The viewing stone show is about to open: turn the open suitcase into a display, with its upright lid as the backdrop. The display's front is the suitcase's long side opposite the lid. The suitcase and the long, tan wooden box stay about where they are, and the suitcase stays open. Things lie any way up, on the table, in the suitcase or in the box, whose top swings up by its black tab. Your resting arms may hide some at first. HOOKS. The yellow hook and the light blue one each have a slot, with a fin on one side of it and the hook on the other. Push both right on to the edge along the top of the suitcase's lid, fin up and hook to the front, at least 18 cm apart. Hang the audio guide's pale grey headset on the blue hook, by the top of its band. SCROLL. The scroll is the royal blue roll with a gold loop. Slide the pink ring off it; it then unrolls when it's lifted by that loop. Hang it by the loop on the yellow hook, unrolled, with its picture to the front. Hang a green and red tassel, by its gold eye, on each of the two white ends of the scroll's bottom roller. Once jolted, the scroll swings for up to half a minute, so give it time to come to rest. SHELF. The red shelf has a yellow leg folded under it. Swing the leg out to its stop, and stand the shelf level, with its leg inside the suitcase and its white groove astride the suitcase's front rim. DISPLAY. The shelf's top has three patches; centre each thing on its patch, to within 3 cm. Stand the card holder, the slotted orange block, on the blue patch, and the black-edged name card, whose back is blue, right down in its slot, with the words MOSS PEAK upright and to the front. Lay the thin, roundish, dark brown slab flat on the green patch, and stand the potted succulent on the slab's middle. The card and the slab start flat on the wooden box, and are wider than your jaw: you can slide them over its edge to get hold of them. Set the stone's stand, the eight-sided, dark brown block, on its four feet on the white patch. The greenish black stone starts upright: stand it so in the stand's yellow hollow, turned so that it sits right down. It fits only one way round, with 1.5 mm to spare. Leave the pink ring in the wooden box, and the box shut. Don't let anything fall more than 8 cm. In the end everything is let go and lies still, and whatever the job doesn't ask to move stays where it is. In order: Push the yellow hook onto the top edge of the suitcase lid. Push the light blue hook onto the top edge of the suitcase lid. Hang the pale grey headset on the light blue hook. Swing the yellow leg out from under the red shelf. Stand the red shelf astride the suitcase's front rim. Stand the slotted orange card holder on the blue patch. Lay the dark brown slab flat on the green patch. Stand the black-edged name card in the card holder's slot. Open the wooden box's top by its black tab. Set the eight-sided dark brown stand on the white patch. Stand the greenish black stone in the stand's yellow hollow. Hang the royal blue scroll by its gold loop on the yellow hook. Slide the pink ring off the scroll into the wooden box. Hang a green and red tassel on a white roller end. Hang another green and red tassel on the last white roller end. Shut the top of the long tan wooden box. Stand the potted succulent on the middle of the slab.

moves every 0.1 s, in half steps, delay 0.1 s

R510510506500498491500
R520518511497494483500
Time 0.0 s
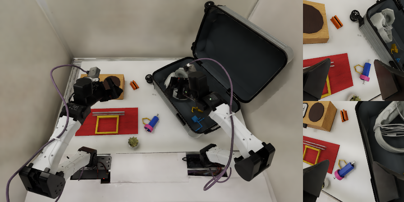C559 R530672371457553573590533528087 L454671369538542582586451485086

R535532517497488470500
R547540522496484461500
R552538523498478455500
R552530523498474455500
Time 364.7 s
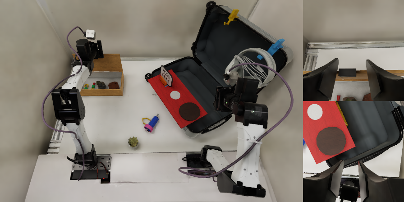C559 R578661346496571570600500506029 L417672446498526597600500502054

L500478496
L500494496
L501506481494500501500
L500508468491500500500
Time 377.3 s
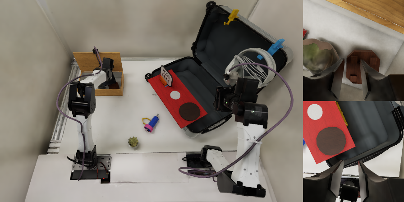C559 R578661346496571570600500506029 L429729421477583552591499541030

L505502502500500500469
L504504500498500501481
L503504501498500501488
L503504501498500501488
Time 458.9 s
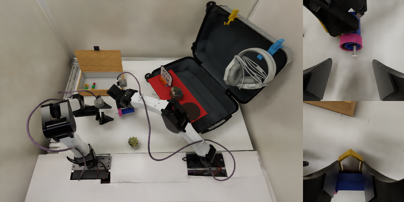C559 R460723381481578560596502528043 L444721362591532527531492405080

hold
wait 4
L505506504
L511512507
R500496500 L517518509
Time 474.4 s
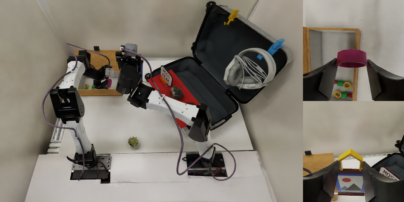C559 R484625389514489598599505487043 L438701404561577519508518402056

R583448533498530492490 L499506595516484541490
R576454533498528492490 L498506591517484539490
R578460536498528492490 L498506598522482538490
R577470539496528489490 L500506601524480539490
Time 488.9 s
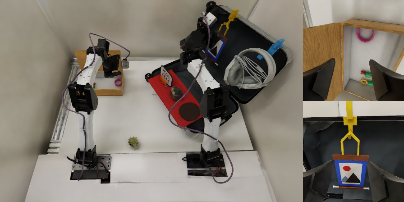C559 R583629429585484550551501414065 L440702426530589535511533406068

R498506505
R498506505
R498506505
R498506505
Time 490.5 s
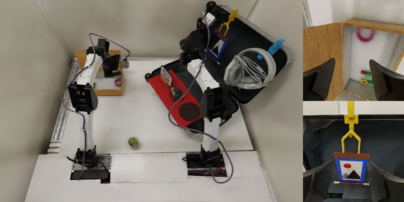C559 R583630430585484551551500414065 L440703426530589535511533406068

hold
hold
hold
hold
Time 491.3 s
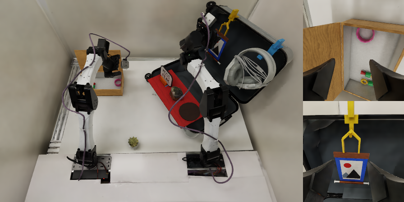C559 R583630430585484551551500414065 L440703426530589535511533406068

hold
hold
hold
hold
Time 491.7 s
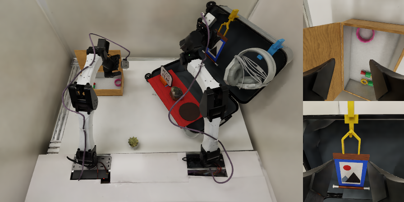C559 R583630430585484551551500414065 L440703426530589535511533406068

hold
hold
hold
hold
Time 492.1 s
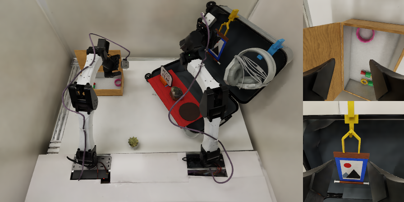C559 R583630430585484551551500414065 L440703426530589535511533406068

hold
hold
hold
hold
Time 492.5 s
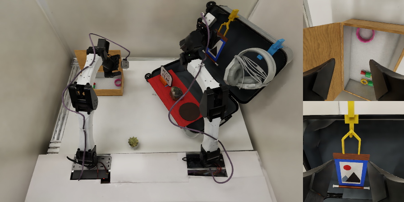C559 R583630430585484551552500414065 L440703426530589535511533406068

hold
hold
hold
hold
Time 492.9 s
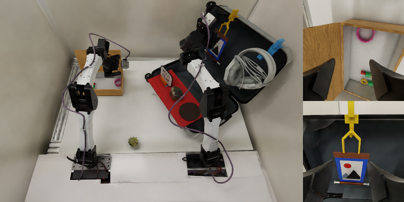C559 R583630430585484551552500414065 L440703426530589535511533406068

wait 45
L489498493496492498500
L476494486493482495500
L466490476488468491495
L451486466483456487495
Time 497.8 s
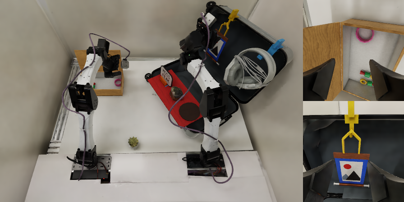C559 R583630430585484551552500414065 L440703425530589534515531406067

L442480462482448485492
L439474457484444484495
L441468453485444486493
L445462451485444486500
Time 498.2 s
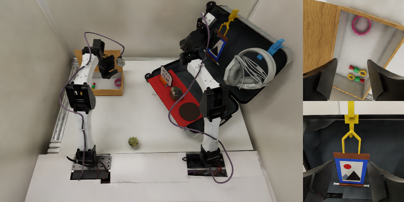C559 R583630430585484551552500414065 L432704422527591532537521410058

L447458454488442486494
L445460455488442486500
L445466455489440488494
L445470455489440488500
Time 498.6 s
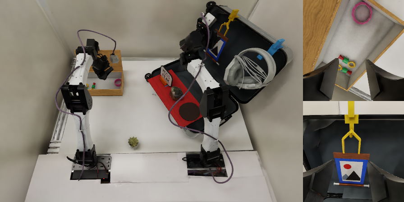C559 R583630430585484551552500414065 L425702418524591533559512421052

L446476457489440488493
L448476461490440490500
L447482463490440490494
L450486464491440492500
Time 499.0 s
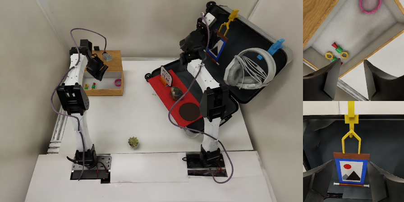C559 R583630430585484551552500414065 L418702414520593532578505438045

L451492466491440492495
L450496469492440493500
L450502477493440495500
L449508483494440497500
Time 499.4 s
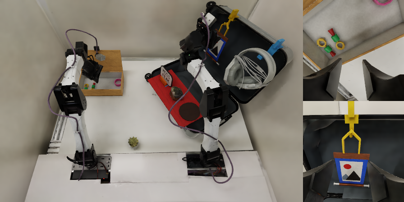C559 R583630430585484551552500414065 L412706409515595528592497460040

L450520489495442498500
L452530493493446499500
L462530494494456501500
L467534498494462501500
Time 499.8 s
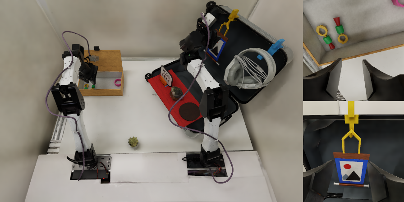C559 R583630430585484551552500414065 L406708408509596528598496482040

L473542497494468501500
L475548496492472502500
L474546494492476502500
L475538496494480501500
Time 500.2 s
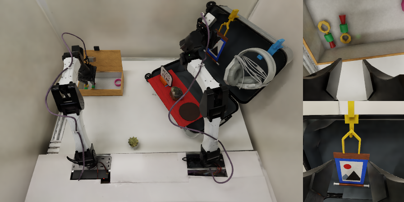C559 R583630430585484551552500414065 L405712408506596526600496493040

L476534498494482501500
L476534495494482501500
L476534495494482501500
L479530496495484503500
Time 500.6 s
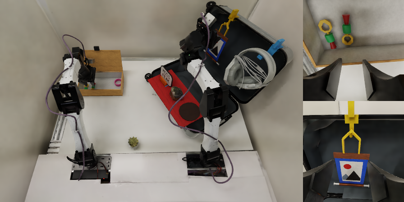C559 R583630430585484551552500414065 L403715408504597524600496498040

L481524495497486502500
L483522494497488502500
L484520493497490502500
L484518493497492502500
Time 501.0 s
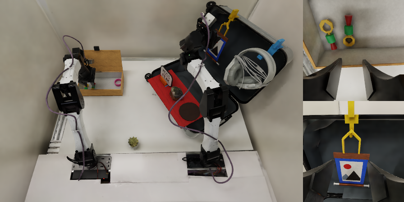C559 R583630430585484551552500414065 L403716408503597524600497501040

L487516493497492502500
L486516492496492500500
L487514493496494500500
L491510496
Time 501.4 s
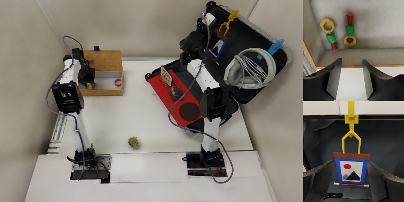C559 R583630430585484551552500414065 L401718407502597523600497503040

L496506498
hold
hold
hold
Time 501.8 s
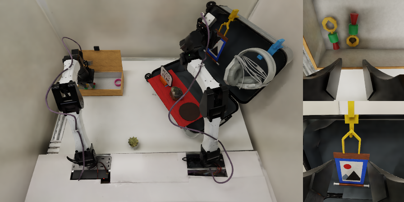C559 R583630430585484551552500414065 L400719407502598522600497505040

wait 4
L501508502
L501516502
L502528503499502498500
L500536504
L500536509499502498500
L499536507
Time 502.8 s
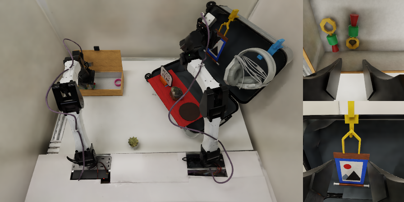C559 R583630430585484551552500414065 L400723407502598521600497505040

L503534510
L506530510
L506520510502504499500
L507520508
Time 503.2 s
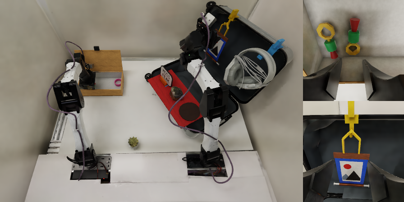C559 R583630430585484551552500414065 L400727408502598521600497505040

L506520506
L506520506
L507522508
L507522508
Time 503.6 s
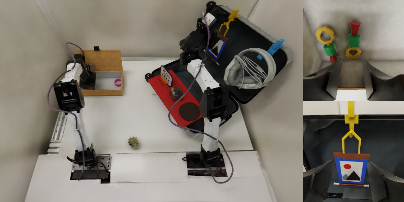C559 R583630430585484551552500414065 L400729409502598521600497505040

L507524508
L506518503
L506512503
L505506502
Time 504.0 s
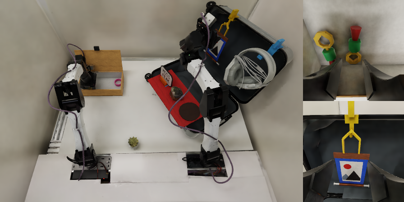C559 R583630430585484551552500414065 L400732409502598521600497505040

L506504503
L506504503
L506504503
L505504502
L504502500
hold
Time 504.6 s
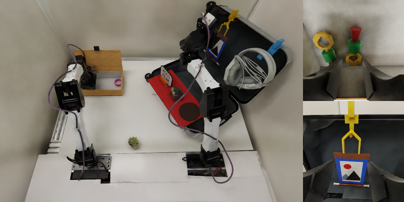C559 R583630430585484551552500414065 L400732409502598521600497505040

hold
L502500499499502498460
L502500499499502498460
L502500499499500498472
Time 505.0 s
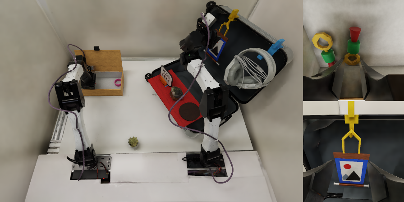C559 R583630430585484551552500414065 L400732409502598521600497504029

L502500499499500498472
L502500499499500498472
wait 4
R485500506498490497500 L502482499
R469498511497482495500 L502464499
R445496517493468492500 L502434499
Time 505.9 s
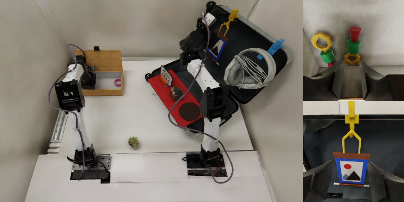C559 R582631430584483552553499415065 L401732409503598520600496504029

R426488519492456491500 L498408501
R416486518492448491500 L500396500
R414488519492446493500 L503398494503502501490
R418498517492446498500 L517404490509508495490
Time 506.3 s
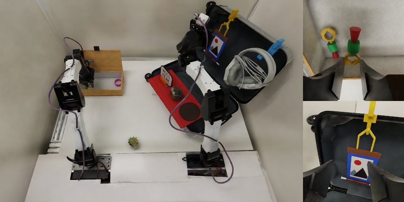C559 R572629433570482569569493428065 L401718412503597524600496503029

R419506516490448499500 L531410489514514492490
R436514513491458500500 L529424490514514492490
R433516508490458503495 L538406502527520491490
R429514504490456506495 L547390510538524490490
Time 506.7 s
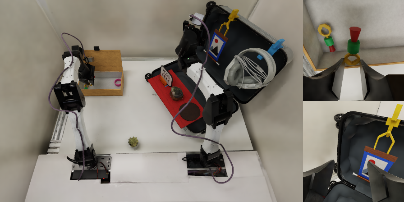C559 R563630435553485584583490445065 L405713411510597524600491497029

R420516497489450509495 L557388516546532488490
R416514490489448513500 L563394526552536487490
R417516483488448516500 L570408534553540488490
R417518480486448520500 L570422538553542488490
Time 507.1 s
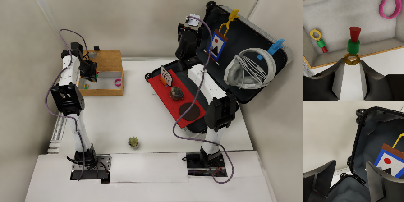C559 R553632434532492594594491467060 L414704411521591535597485481029

R417524476484450521500 L571428540552542491490
R417528471482450522500 L570430538554542490490
R418532464481452522500 L569426537556542494490
R417532459479452523500 L571422536558542493490
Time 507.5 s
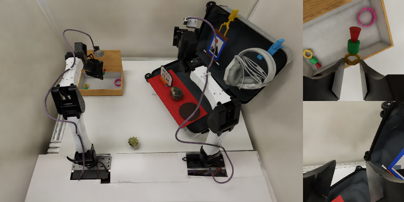C559 R542636431509502600600497491060 L425702414535583543590483460029

R420528456478454526495 L571420536561544493490
R422528452476456527495 L573420535562544495490
R426528446475458528495 L570422530562544495490
R428530442473460529500 L569422528562542495490
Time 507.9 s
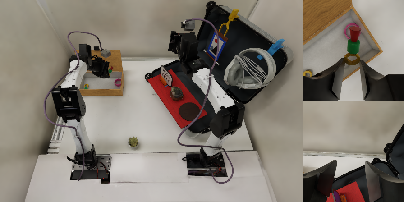C559 R532640425486513598599509513055 L435699417547574549579489440029

R429532439470462528500 L569418525564542496490
R431532435470462528500 L570418522564542496490
R432532433467464528500 L568416519565540498490
R436534431467464528500 L566414515567540497490
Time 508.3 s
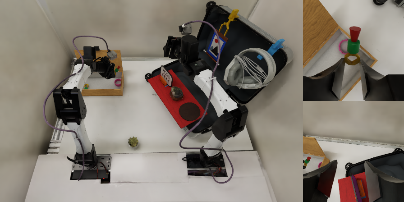C559 R523645416466524591593524528054 L445697418558563552566500425029

R439532429465466527500 L566414511567540497490
R440534426464468525500 L564412507567540497490
R443534424463468523500 L563410506568538498490
R445536423461470524500 L563410501568538498490
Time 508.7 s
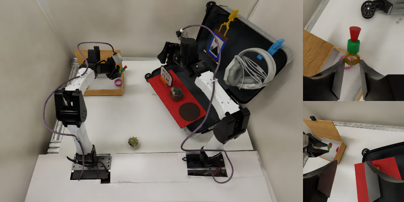C559 R515651406449534579584540537054 L455694419569551552551516416029

R448538421460470523500 L562410495571536499490
R453538421457472522500 L560410492571536499490
R455540420455474518500 L558410488571534499490
R457540421454474517500 L557408486571534499490
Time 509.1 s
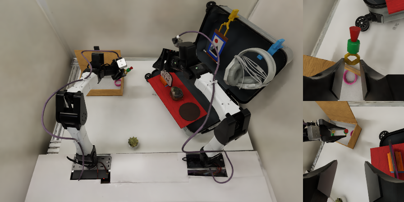C559 R508657396435544563574556538054 L464692417577540549536535414029

R459544420453476515500 L555408483572532498490
R462550420452476513500 L553410479572532498490
R472536442466484510500 L550410474572530498490
R482520464479490507500 L549408472572530498490
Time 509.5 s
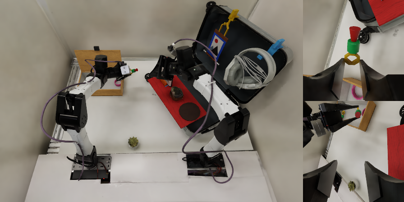C559 R504664385426551544566568532054 L472688415584530545523555420029

R489506485490496503500 L548408466572528498490
R493500495 L546408463574528497490
R495500498 L544410459574526497490
R494498501 L542412456574524497490
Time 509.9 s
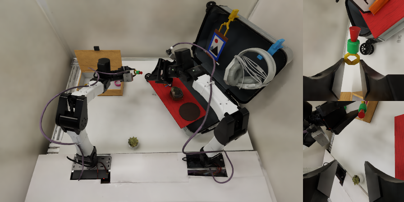C559 R503665383425552541565570530054 L480684410590520538513573433029

R494498501 L538412453574522497490
R497498502 L536412450574522497490
R498498504 L531412450573518495490
R498498504 L526416453568516494490
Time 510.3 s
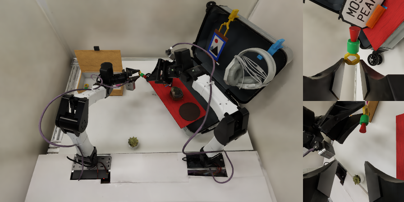C559 R502665382425552540565570530054 L486680404594511531505588453029

R500498504 L519422457559512494490
R500498504 L510430469547508494490
R500498504 L507434471541506495490
R500498504 L503438473536504495490
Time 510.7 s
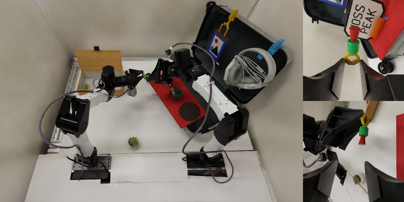C559 R502665382425552540565570530054 L490677400596505526503595469029

R500498504 L504444470534504495490
R500498504 L504446470534502495490
R500498504 L504446470534502495490
R500498504 L504446470534502495490
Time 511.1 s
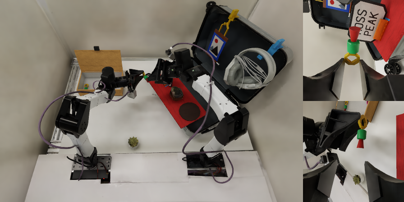C559 R502665382425552540565570530054 L491676398597503524503597477029

R500498504 L500446475529502495490
L497448479525500495490
L495452482518498495490
R499504503 L494454485516498496490
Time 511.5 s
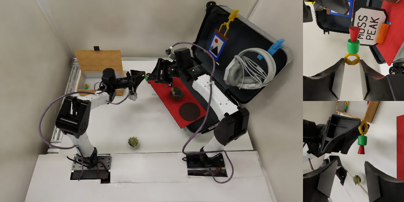C559 R502664382425552541564570530054 L493674396598501522503599484029

R499504503 L492458486513498495490
R501504502 L493460488513498495490
L494464490511498496490
L494474494508498498490
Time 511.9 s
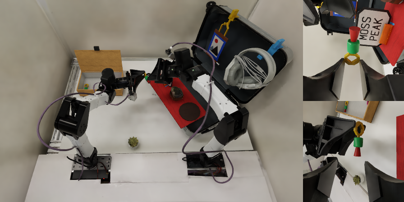C559 R502665383425552540565570530054 L492670395598498522504599489029

L497492499
L498504504
L498510504
L499510503
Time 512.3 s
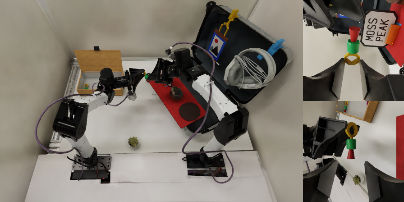C559 R502665383425552541565570530054 L492667394598497522505599491029

L499510503
L500506504
L500506504
L500506504
L500506504
L500506504
L500506504
L500504504
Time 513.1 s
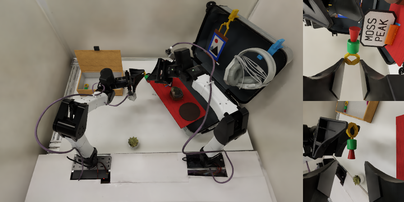C559 R502665383425552541565570530054 L492668394598498522505599490029

L499504503
L499502503
hold
hold
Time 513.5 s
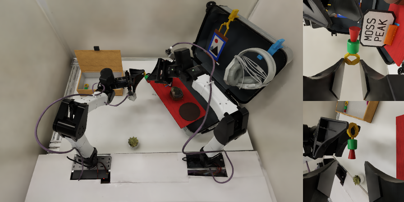C559 R502665383425552541565570530054 L492669394598498522504599490029

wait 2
R493506504502500499500
R488510507502500496500
R481516511503502494500
R473522513502500492500
R475520512502500495500
R477514516
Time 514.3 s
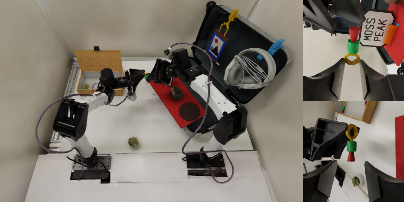C559 R500668383427555541567568529054 L492669394598498522504599490029

R479502516
R478498515
R475500512
R474500515
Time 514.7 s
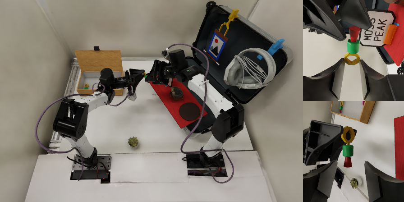C559 R499670385428555542568567529054 L492669394598498522504599490029

R474500515
R477498513
R481492511
R483486507
